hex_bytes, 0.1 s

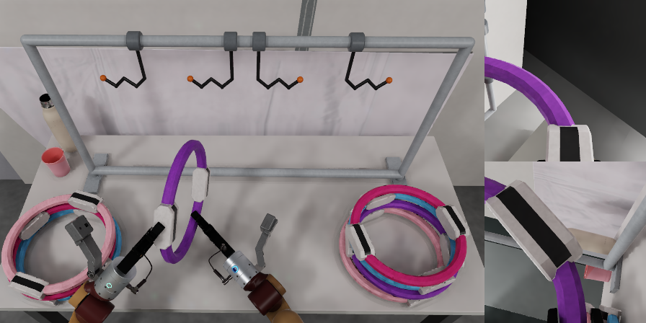R -127 889 516, -68 -14 72, 6 97 24, 26. L -163 690 386, 65 -68 35, -17 -58 -80, 38. Camera 1008, -1 79 62, 100 1 0

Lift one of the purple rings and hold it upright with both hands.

800800800800800800FFF7FF7FB7FD800800800FFF
